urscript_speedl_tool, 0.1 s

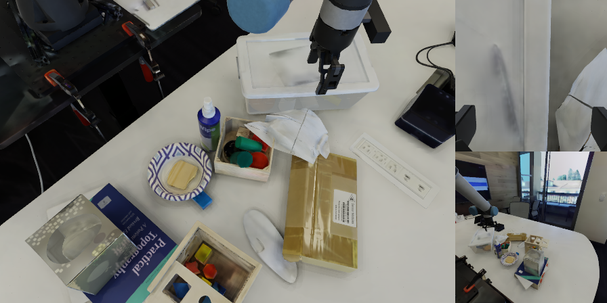R 204 505 451, 0 100 0, 7 0 -100, 85. Camera 670, 1 89 45, 100 -1 0

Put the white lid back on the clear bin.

speedl(in_tool([-0.001, -0.001, -0.003, 0.00, 0.00, 0.00]), a=5)
rq_move(0)
